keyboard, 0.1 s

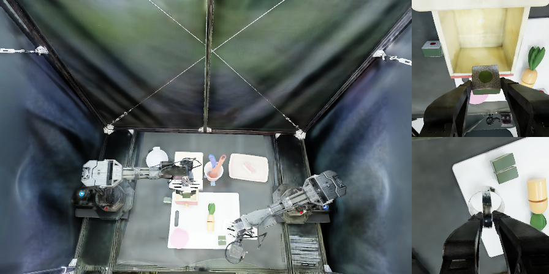R 163 1102 55, -6 99 -13, -96 -2 29, 9. L -68 1090 225, 0 99 -14, 100 0 -2, 37. Camera 1236, 2 90 44, 100 -2 0

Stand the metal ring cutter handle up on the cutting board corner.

R> f3 x9 L> f2 x13
